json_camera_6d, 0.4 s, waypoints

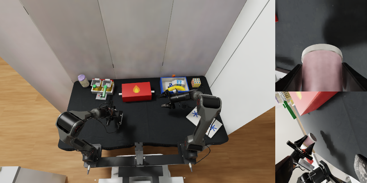R 164 69 1035, -88 21 42, 42 76 50, 80. L -186 156 1066, 1 15 99, -15 98 -15, 50. Camera 1042, -3 -55 -83
{"right": {"position": [0.164, 0.069, 1.035], "rotation": [0.211, -0.619, 0.756, 0.424, 0.755, 0.500], "gripper": 0.080}, "left": {"position": [-0.186, 0.156, 1.066], "rotation": [0.989, 0.142, -0.037, -0.146, 0.978, -0.151], "gripper": 0.050}}

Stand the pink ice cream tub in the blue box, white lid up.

{"right": {"position": [0.164, 0.069, 1.035], "rotation": [0.212, -0.619, 0.756, 0.422, 0.756, 0.500], "gripper": 0.080}, "left": {"position": [-0.098, 0.131, 1.068], "rotation": [0.903, -0.253, -0.348, 0.214, 0.966, -0.146], "gripper": 0.008}}
